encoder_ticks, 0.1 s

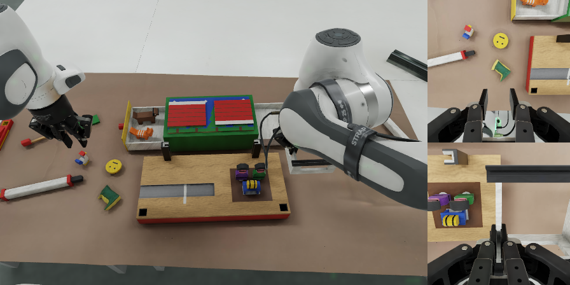R joints 6 -20 18 -131 4 114 20, 410 -207 217, 3 -3 -100, 7 -100 3, 7. L joints 5 -34 -14 -136 -8 104 -5, 379 349 264, 0 0 -100, 7 -100 0, 34. Camera -2 -10 827, 57 2 -82, 4 -100 0
2121,1826,2248,554,2092,3342,2271,7,2103,1658,1886,501,1952,3227,1986,34

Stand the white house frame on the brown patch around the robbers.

2144,1852,2278,593,2123,3319,2314,0,2103,1658,1886,501,1952,3227,1986,34
